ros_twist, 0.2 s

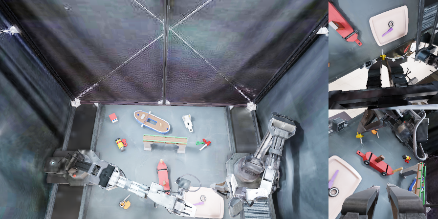R -117 -232 237, 12 83 -54, 69 32 64, 10. L -214 -90 175, -7 -27 -96, -30 -91 28, 9. Camera -222 6 1251, 44 0 -90, 2 -100 1

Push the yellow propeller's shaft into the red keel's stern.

right_twist: {linear: {x: 0.015, y: 0.005, z: -0.004}, angular: {x: -0.27, y: 0.21, z: 0.03}}
right_gripper: {position: 0.009}
left_twist: {linear: {x: -0.004, y: 0.034, z: -0.088}, angular: {x: 0.19, y: -0.24, z: 0.27}}
left_gripper: {position: 0.000}
